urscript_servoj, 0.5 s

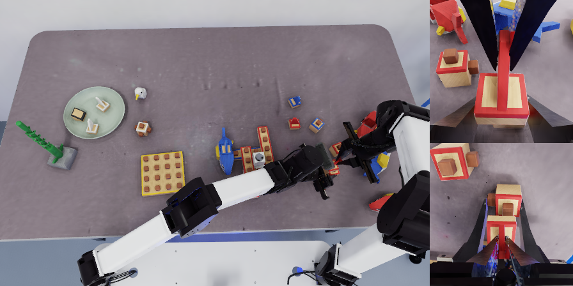R joints -21 101 77 -74 -16 53, 289 -354 90, -3 31 -95, -97 -25 -5, 6. L joints -65 158 129 -2 9 7, 289 -352 25, 23 -83 -50, -97 -26 -1, 42. Camera 2 5 866, 41 -1 -91, 0 -100 1
servoj([-0.3686, 1.7612, 1.3499, -1.2831, -0.2874, 0.9302]) # right
rq_move(238) # right
servoj([-1.1293, 2.7506, 2.2581, -0.0405, 0.1492, 0.1247]) # left
rq_move(133) # left

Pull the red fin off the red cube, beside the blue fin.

servoj([-0.3690, 1.7550, 1.3902, -1.3361, -0.2844, 0.9303]) # right
rq_move(255) # right
servoj([-1.1314, 2.7554, 2.2172, -0.0702, 0.1367, 0.1329]) # left
rq_move(255) # left
